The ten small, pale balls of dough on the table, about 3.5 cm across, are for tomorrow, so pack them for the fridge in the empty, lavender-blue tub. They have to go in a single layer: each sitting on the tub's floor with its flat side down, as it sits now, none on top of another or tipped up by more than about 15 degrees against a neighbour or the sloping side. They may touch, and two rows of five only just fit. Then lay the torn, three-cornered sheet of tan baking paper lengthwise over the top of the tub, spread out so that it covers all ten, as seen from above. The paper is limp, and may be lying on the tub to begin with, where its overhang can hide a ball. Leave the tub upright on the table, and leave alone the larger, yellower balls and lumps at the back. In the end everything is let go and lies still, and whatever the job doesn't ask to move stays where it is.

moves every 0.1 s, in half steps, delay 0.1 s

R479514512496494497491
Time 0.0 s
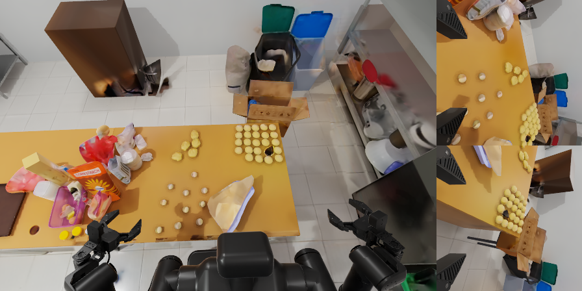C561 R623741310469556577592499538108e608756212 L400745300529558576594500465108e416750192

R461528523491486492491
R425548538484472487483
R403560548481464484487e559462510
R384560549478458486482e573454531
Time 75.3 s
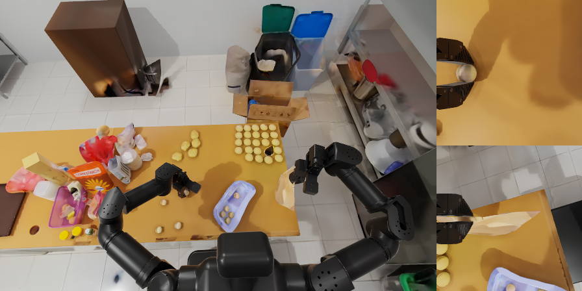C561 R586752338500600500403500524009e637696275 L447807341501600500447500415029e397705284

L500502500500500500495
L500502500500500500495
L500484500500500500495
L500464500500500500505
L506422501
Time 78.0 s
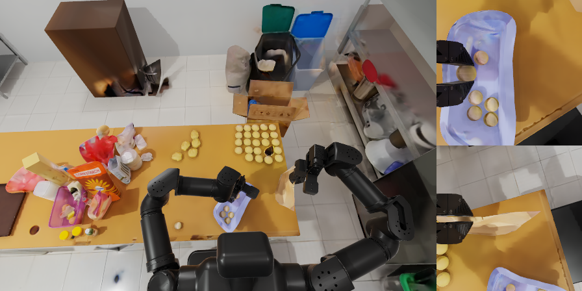C561 R586752338500600500403500524009e637696275 L515790328501600500447500415026e439703308

L497564495
L499558496
L500542498
L498532498
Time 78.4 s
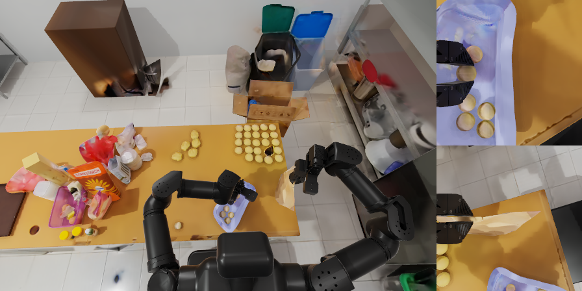C561 R586752338500600500403500524009e637696275 L515802328501600500447500415026e440709308

L500518500
L500510500
L505502505
L506498511
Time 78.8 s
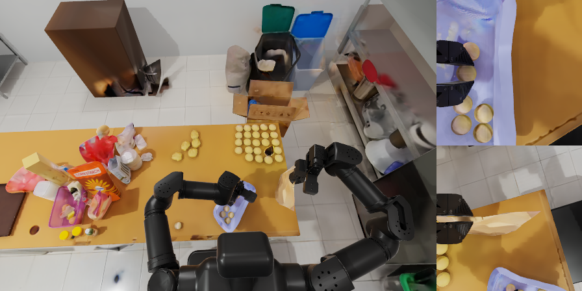C561 R586752338500600500403500524009e637696275 L515805328501600499447500415026e441712308

L509494516
L512492521
L514492521e514508501
L511492518e510510500
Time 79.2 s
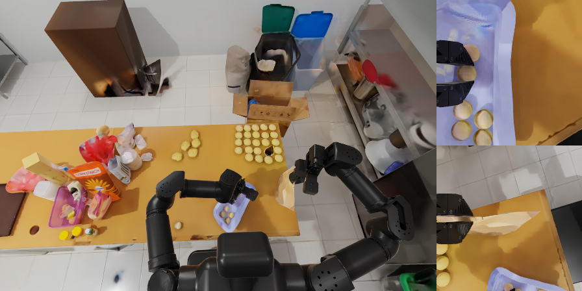C561 R586752338500600500403500524009e637696275 L517804331500600499447500415026e443712308

L507498507500500500526
L504498503502500500526
L502498500500500500521
L502498500500502500508
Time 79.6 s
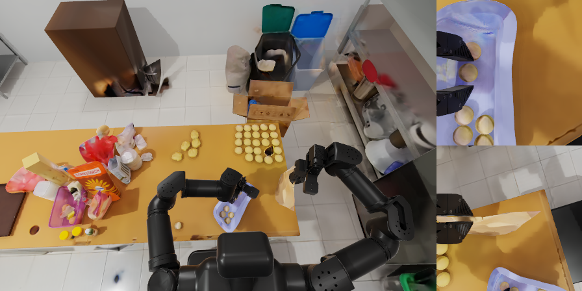C561 R586752338500600500403500524009e637696275 L518804333500600500447500415046e444712308

hold
hold
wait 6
L500482500
L500466500
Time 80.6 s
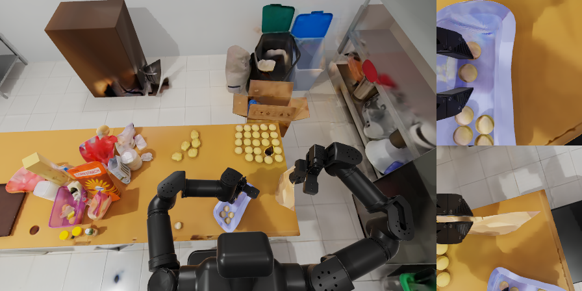C561 R586752338500600500403500524009e637696275 L518803333500600500447500415051e443711308

L489424494
L474394487
L444400475
L416424459
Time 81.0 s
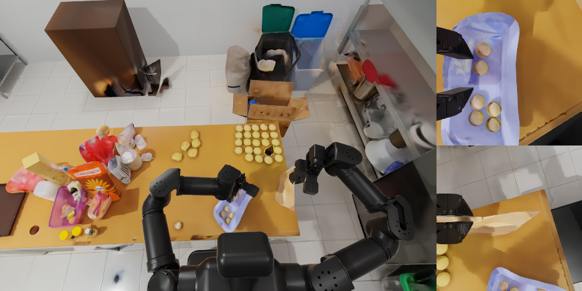C561 R586752338500600500403500524009e637696275 L514788331500600500447500415051e437704307

L388462446
L381484440
L374500435
L376500435
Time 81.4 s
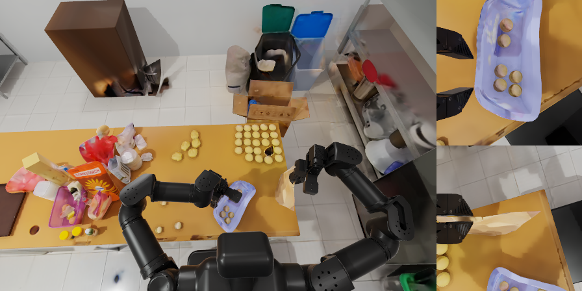C561 R586752338500600500403500524009e637696275 L491781321500600500447500415051e415698298

L376500435
L377500433
L379510433
L379518433
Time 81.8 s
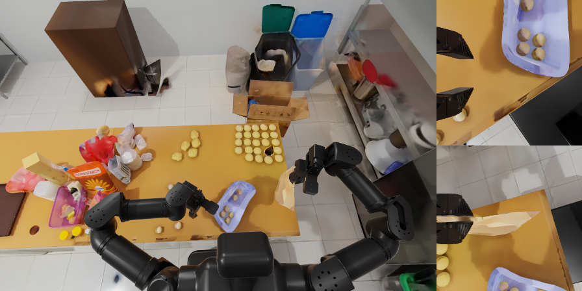C561 R586752338500600500403500524009e637696275 L466781309500600501446501416051e393697277

L384550435
L393576440
L426570451
L454552466496496499500
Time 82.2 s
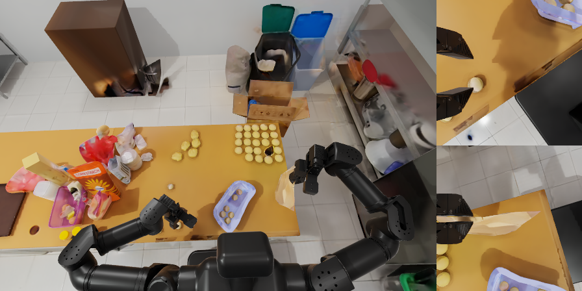C561 R586752338500600500403500524009e637696275 L444791298500600501446501416051e380704249

L481526484
L494512491
hold
hold
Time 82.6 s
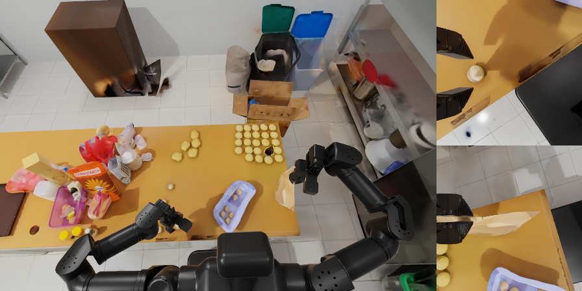C561 R586752338500600500403500524009e637696275 L440796295500600500447500415051e379706242

hold
L498518498
L498534498
L499544496
L499544496
L499536496
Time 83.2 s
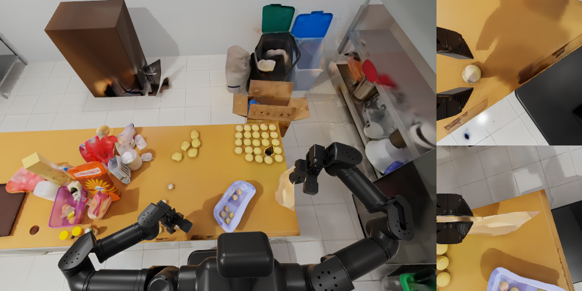C561 R586752338500600500403500524009e637696275 L440802295500600501447501415051e379707244

L499526496
L498514498498500500470
L498508498498500500470
L500504500500500500476
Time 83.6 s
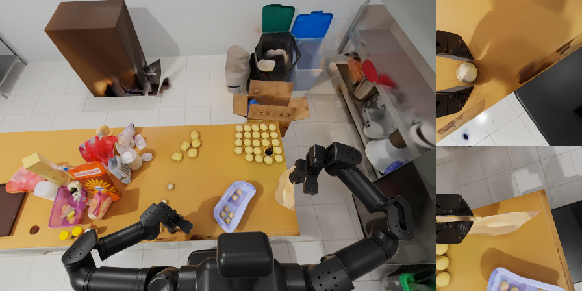C561 R586752338500600500403500524009e637696275 L439807295500600500447500415038e380707247

L502502498500500500490
L502502498500500500493
L502502498500500500493
L502484498500500500493
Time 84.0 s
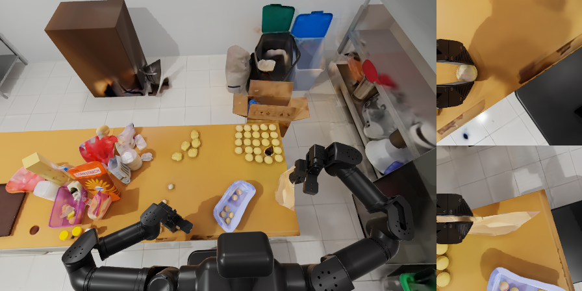C561 R586752338500600500403500524009e637696275 L439807295500600500447500415028e380707246

L502466498
L505424505
L511396508
L538408524
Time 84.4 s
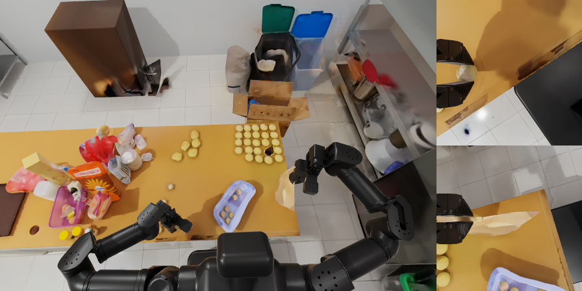C561 R586752338500600500403500524009e637696275 L439797294499600498447498415028e380706245

L564432535
L595464543
L618486554
L626498553
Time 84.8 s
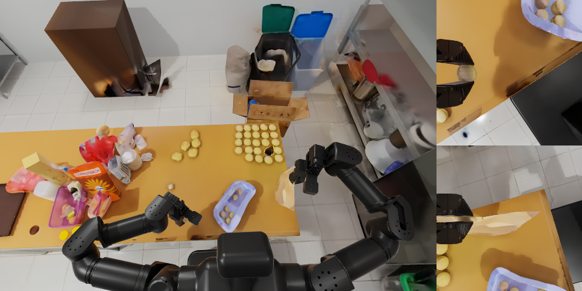C561 R586752338500600500403500524009e637696275 L454786301500600499448500415028e384701261

L628498556
L630498556
L632498556
L632500554
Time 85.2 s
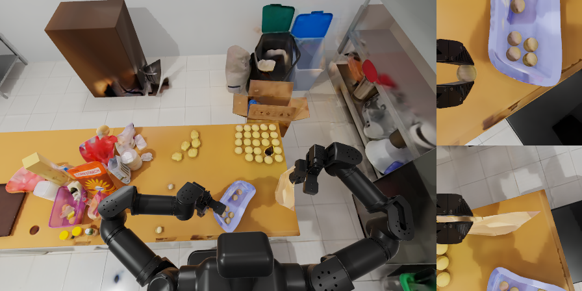C561 R586752338500600500403500524009e637696275 L480786312500600500447500415028e405698291

L632500556
L632500556
L630498556
L621498550
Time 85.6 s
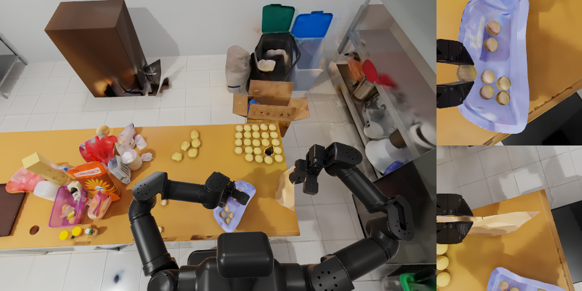C561 R586752338500600500403500524009e637696275 L506786323500600500446500416028e429701305

L613500547
L579500534
L550500524
L522500512
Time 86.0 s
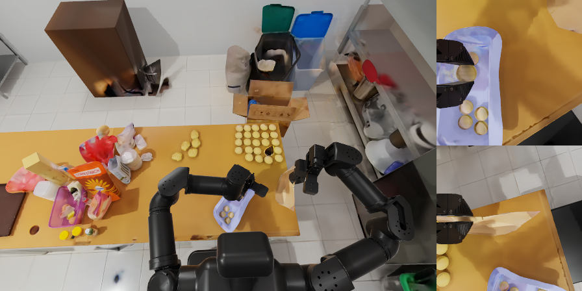C561 R586752338500600500403500524009e637696275 L526786331500600500447500415028e449703310

L510498502
hold
hold
L500514498
L500530498
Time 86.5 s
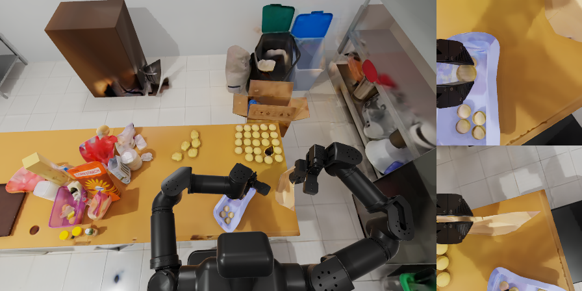C561 R586752338500600500403500524009e637696275 L527787332500600500447500415028e451704310

L498554498
L498566498
L499566496
L500560498
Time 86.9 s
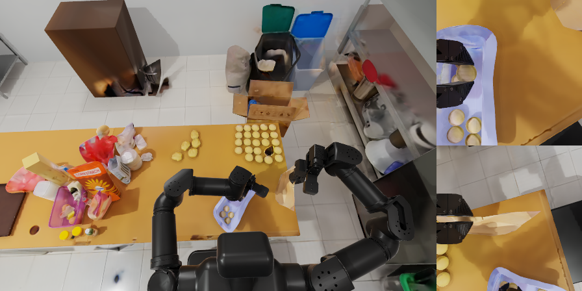C561 R586752338500600500403500524009e637696275 L527797332500600500447500415028e452709309

L500544498
L498532498
L500518498500500500514e499526496
L500512498500500500510e499524496
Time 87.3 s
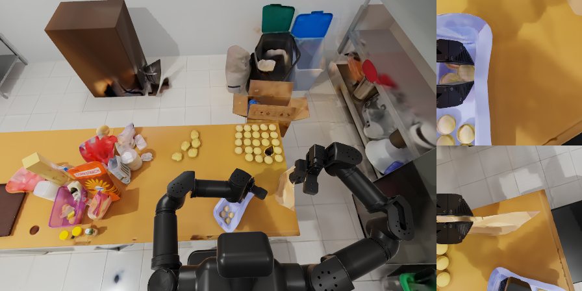C561 R586752338500600500403500524009e637696275 L527804332500600500447500415029e453714308

L501506496498500500507
hold
hold
hold
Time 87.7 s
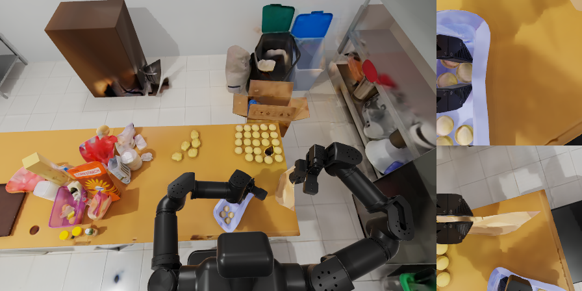C561 R586752338500600500403500524009e637696275 L528806332500600500447500416037e453716308

hold
L500482502
L500464500
L483422505500498498516
L466394506500500500516
L429406521502500498513
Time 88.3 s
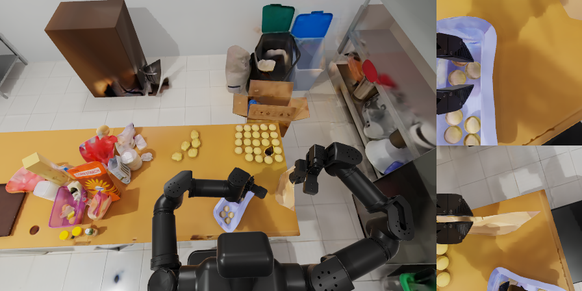C561 R586752338500600500403500524009e637696275 L525796331500600499447499415044e448711308

L398436521502500498506
L367472523
L366490519
L359500521
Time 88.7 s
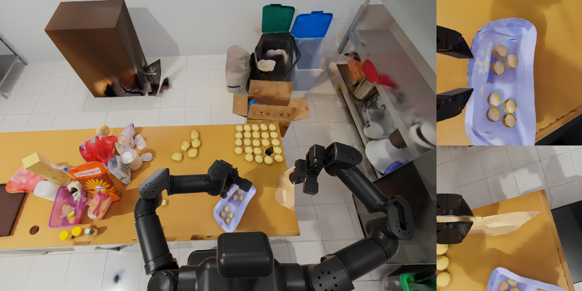C561 R586752338500600500403500524009e637696275 L504785336501600500447500415053e429703305

L359500521
L359500521
L359500521
L359500523
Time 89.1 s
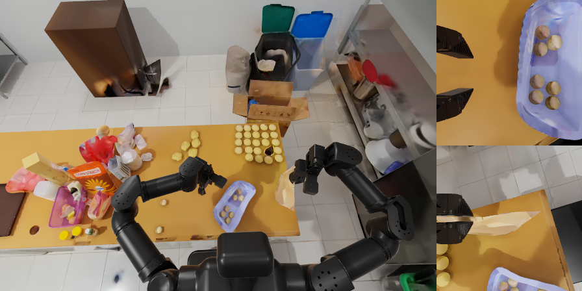C561 R586752338500600500403500524009e637696275 L475785341501600500447500415053e409701294

L358500527
L358500525
L357502525
L365528524
